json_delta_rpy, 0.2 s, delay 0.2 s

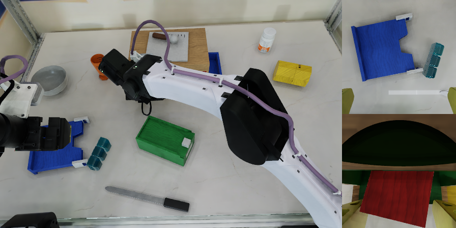R 420 111 47, 61 0 -79, 0 -100 1, 61. L 199 315 181, 41 3 -91, -1 -100 -4, 93. Camera -41 14 619, 54 4 -84, -1 -100 -5

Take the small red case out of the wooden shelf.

{"right": {"position": {"x": -0.2, "y": -0.5, "z": 0.5}, "grip": 0.65}}
